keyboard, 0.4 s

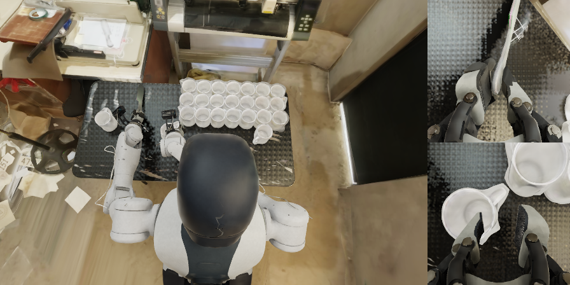R -184 1083 427, -10 74 67, 99 0 14, 39. L -416 1168 553, -8 54 84, 74 -53 41, 7. Camera 1220, 1 95 30, 100 -1 0

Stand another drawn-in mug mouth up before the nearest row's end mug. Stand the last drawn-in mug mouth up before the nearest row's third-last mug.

R> a5 f1 w2 L> d3 f5 k1 x7
